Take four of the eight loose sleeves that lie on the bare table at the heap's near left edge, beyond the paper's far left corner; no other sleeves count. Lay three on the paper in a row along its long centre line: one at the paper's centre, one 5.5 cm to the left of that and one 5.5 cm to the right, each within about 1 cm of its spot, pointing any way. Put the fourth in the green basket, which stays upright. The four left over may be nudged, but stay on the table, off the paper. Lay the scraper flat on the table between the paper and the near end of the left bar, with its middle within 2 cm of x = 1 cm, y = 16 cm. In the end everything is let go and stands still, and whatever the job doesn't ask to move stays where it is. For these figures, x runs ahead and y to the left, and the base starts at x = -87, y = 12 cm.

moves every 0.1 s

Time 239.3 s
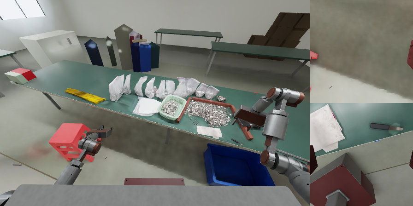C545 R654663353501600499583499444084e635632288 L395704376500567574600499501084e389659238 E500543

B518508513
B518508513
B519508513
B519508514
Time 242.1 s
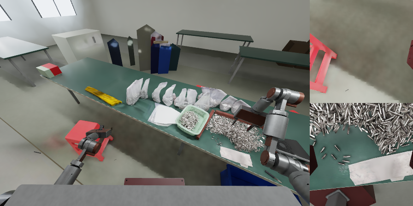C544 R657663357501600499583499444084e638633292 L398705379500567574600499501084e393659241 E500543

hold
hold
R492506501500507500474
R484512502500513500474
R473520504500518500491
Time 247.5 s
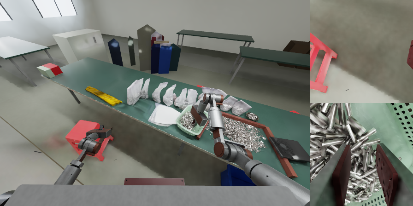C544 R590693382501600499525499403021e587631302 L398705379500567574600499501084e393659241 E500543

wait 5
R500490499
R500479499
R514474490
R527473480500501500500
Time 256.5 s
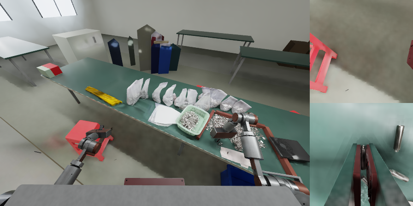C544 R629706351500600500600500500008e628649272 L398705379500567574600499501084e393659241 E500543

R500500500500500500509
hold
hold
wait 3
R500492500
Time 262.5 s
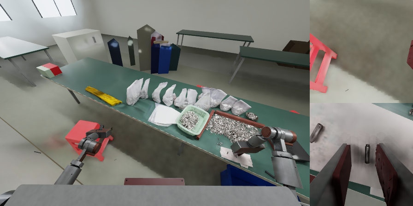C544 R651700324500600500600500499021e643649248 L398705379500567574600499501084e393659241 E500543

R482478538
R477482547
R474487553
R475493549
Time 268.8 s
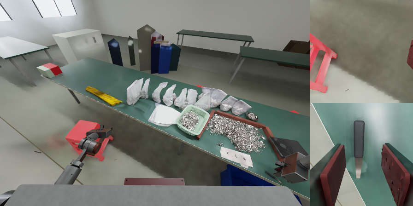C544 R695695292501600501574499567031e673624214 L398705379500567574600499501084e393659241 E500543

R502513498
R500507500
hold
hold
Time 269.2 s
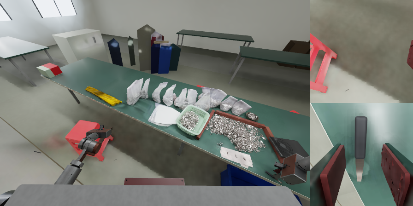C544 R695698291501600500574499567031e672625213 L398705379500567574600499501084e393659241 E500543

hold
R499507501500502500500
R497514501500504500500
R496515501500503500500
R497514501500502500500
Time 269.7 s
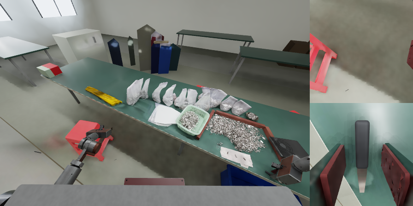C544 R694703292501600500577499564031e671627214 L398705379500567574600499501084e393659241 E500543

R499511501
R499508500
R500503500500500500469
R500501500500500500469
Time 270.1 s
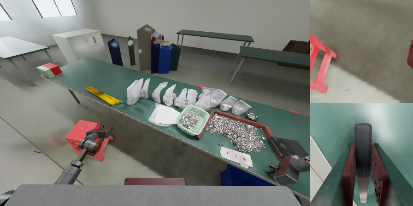C544 R693706292501600500577499564012e670628214 L398705379500567574600499501084e393659241 E500543

R500500500500500500488
R500500500500500500489
R500500500500500500489
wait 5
R494493504
R488486508
R472487518
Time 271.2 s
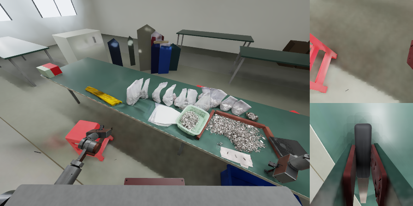C544 R689702295501600500577499563012e669629216 L398705379500567574600499501084e393659241 E500543

R457490527
R450490532
R448489534
R447490536
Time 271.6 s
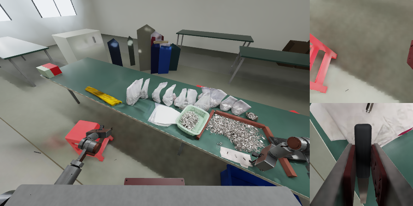C544 R668698308501600500577499563012e663637229 L398705379500567574600499501084e393659241 E500543

R446491536
R446495535
R445497536
R445498536
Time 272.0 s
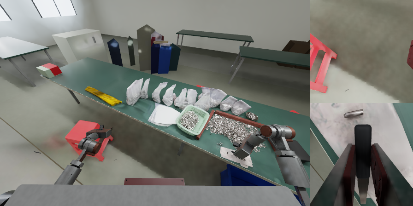C544 R644696323501600500577499563012e652645247 L398705379500567574600499501084e393659241 E500543

R445499536
R446500535
R447499534
R452499530
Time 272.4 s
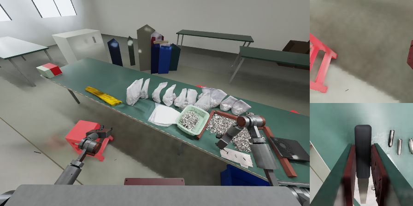C544 R622696338501600500577499563012e638649263 L398705379500567574600499501084e393659241 E500543

R457499527
R466505522
R472511517
R485517509
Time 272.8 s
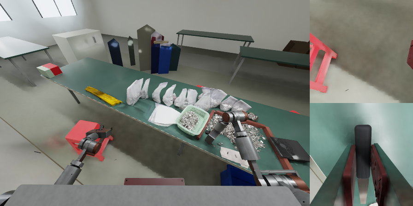C544 R608699346501600500577499564012e628649272 L398705379500567574600499501084e393659241 E500543

R496521502
R500516500
R500511500
R501506500499500500519
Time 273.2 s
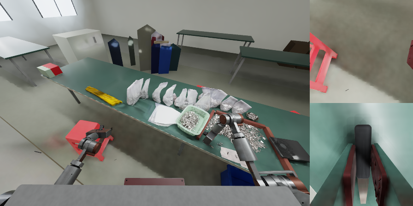C544 R608705347501600500577499563017e627650271 L398705379500567574600499501084e393659241 E500543

R501501500499500500519
R500500500500500500508
hold
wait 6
R500489500
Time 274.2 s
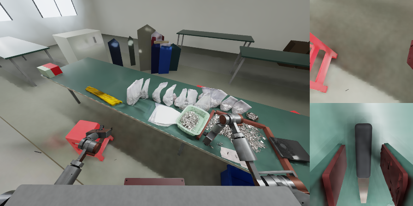C544 R608705346501600500577500564030e627650271 L398705379500567574600499501084e393659241 E500543

R500478500
R502464497
R504454494
R506457493
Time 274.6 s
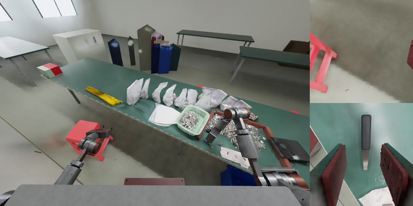C544 R608689344501600499577500564030e629648274 L398705379500567574600499501084e393659241 E500543

R506462491
R505472493
R504481496
R502491498
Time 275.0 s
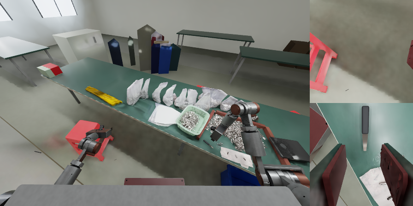C544 R610678342501600500577500564030e631646277 L398705379500567574600499501084e393659241 E500543

R500498499
hold
hold
hold
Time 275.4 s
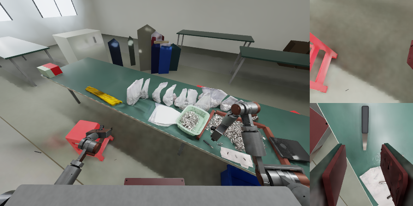C544 R610678342501600500577500564030e631646277 L398705379500567574600499501084e393659241 E500543

hold
hold
hold
hold
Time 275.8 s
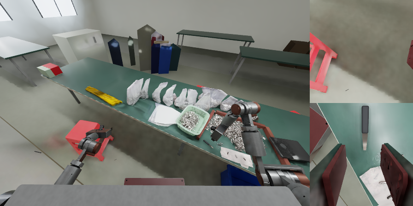C544 R610678342501600500577500564030e631646277 L398705379500567574600499501084e393659241 E500543

hold
hold
hold
hold
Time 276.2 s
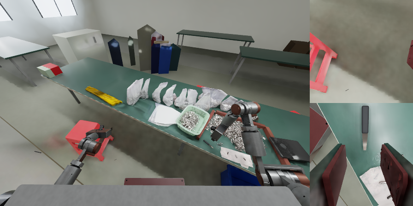C544 R610678342501600500577500564030e631646277 L398705379500567574600499501084e393659241 E500543

done
